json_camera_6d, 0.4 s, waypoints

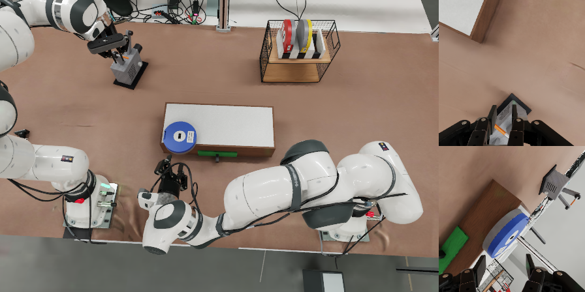R -168 59 1000, 4 -72 70, -62 -57 -55, 60. L -402 -349 1042, -1 40 91, -92 36 -17, 26. Camera 1116, 1 -40 -92
{"right": {"position": [-0.168, 0.059, 1.000], "rotation": [-0.785, 0.408, 0.467, -0.619, -0.566, -0.545], "gripper": 0.060}, "left": {"position": [-0.402, -0.349, 1.042], "rotation": [0.394, 0.842, -0.368, -0.919, 0.357, -0.167], "gripper": 0.026}}

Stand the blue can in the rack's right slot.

{"right": {"position": [-0.171, 0.059, 1.002], "rotation": [-0.512, 0.576, 0.637, -0.858, -0.383, -0.344], "gripper": 0.059}, "left": {"position": [-0.402, -0.349, 1.042], "rotation": [0.394, 0.842, -0.368, -0.919, 0.357, -0.167], "gripper": 0.026}}
